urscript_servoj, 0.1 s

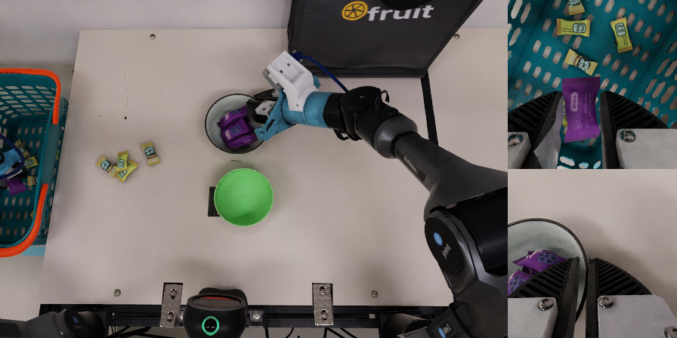R joints 16 114 -66 80 31 -95, 429 -23 202, 39 65 -65, 76 -63 -18, 7. L joints 37 107 -57 -10 33 17, 292 492 127, 21 6 -98, 50 -86 6, 31. Camera 109 -25 847, 27 1 -96, 0 -100 -1
servoj([0.2722, 1.9914, -1.1571, 1.3970, 0.5411, -1.6563]) # right
rq_move(236) # right
servoj([0.6511, 1.8690, -0.9939, -0.1830, 0.5774, 0.2982]) # left
rq_move(171) # left

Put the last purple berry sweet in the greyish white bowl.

rq_move(255) # right
servoj([0.5596, 1.6528, -1.0638, -0.2249, 0.8088, 0.3013]) # left
rq_move(255) # left
